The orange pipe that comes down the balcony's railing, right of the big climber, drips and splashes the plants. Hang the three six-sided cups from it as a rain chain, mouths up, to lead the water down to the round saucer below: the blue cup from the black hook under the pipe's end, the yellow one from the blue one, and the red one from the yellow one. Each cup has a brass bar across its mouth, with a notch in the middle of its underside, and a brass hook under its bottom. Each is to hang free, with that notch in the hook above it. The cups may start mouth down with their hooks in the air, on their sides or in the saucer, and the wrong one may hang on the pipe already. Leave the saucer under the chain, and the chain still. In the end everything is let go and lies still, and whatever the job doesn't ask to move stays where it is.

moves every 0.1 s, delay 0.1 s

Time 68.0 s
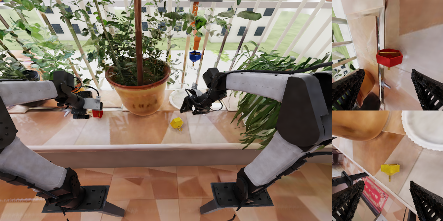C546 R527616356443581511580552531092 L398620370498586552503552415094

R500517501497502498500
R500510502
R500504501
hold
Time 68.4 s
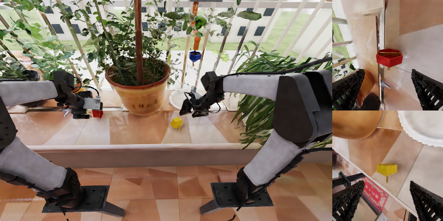C546 R528620357444582511581552528092 L398620370498586552503552415094

hold
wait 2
R503501487494497497500
R507502474487494495500
R507494480484490494500
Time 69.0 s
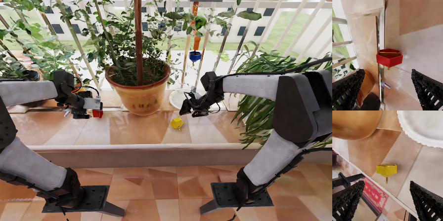C546 R528620355445583508581551528092 L398620370498586552503552415094

R505485491484487494500
R499482513492489496500
R496485521498492498500
R496499510497495498500
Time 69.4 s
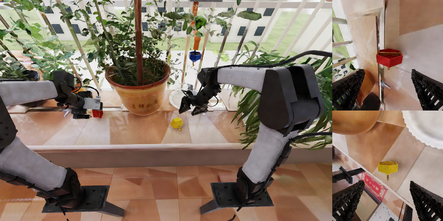C546 R526617361448585497580551531092 L398620370498586552503552415094

R497508500496497498500
R498511491494497497500
R498510489494497498500
R499508490495498498500
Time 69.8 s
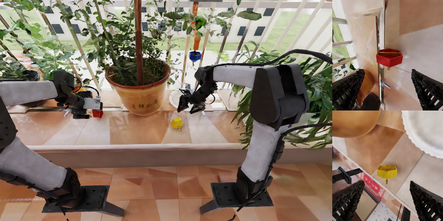C546 R525620361449586495581550532092 L398620370498586552503552415094

R501505492496499499500
R502504492496499499500
R502503493496499499500
R502502494497499499500
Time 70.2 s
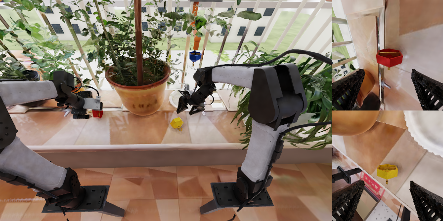C546 R525621360449586494581550531092 L398620370498586552503552415094

R502502494497499499500
R502502494497499499500
R502502494497499499500
R502502495497499499500
R501501496
R501500498
hold
